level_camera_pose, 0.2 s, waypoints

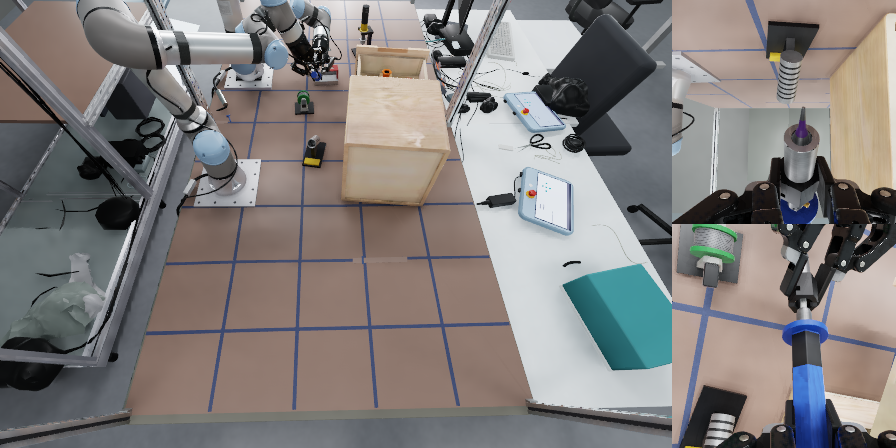R -71 716 1075, 40 91 9, 88 -41 24, 23. L -66 783 1172, -5 34 -94, 100 1 -5, 27. Camera 996, 1 88 48, 100 -2 0
R482679519540591509588459524023 L484696543495534406600501495027

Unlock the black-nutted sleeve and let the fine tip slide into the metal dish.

R477680511529591528593466512000 L483705561499545411600504500000
